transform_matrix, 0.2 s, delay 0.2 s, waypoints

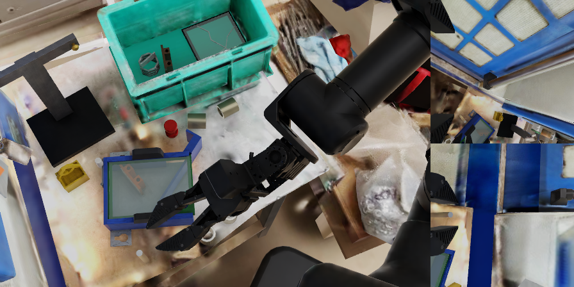R 335 -78 163, 49 71 -50, 82 -57 0, 33. L 265 227 540, 56 -11 -82, -18 -98 1, 108. Camera 178 19 1032, 16 -31 -94, -88 -47 0
right matrix: 0.290 0.819 0.495 0.335 0.409 -0.573 0.710 -0.078 0.865 -0.004 -0.501 0.163; gripper: 0.033
left matrix: 0.808 -0.176 0.562 0.265 -0.137 -0.984 -0.110 0.227 0.572 0.012 -0.820 0.540; gripper: 0.108

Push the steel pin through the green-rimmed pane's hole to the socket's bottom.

right matrix: 0.290 0.820 0.494 0.341 0.410 -0.573 0.710 -0.070 0.865 -0.003 -0.502 0.136; gripper: 0.034
